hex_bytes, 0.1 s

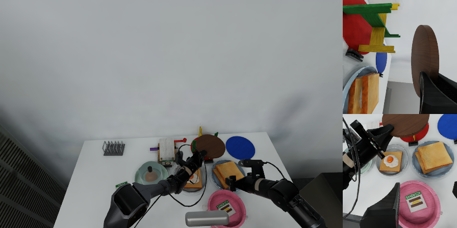R 249 710 323, -26 81 53, 96 25 10, 86. L 139 773 490, 65 13 75, 9 -99 10, 11. Camera 959, -2 71 70, 100 2 0

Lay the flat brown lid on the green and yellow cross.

8008008008008008002098717F989F7E785A7EFFFF
